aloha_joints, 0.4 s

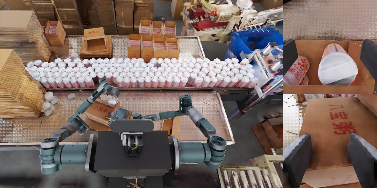R joints -31 98 -9 -85 1 40 68, 364 202 165, 45 79 -41, 87 -50 0, 40. L joints -125 -90 136 -96 -21 108 -29, 535 184 180, 20 -9 -98, -40 -92 0, 74. Camera -179 -14 1314, 54 -3 -84, -2 -100 2
[-2.182, -1.565, 2.371, -1.681, -0.370, 1.888, -0.503, 0.92, -0.538, 1.715, -0.149, -1.492, 0.021, 0.704, 1.195, 0.50]

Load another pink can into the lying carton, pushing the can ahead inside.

[-2.289, -1.449, 2.228, -1.387, -0.411, 1.707, -0.445, 0.91, -0.528, 1.723, -0.152, -1.488, 0.054, 0.720, 1.187, 0.50]
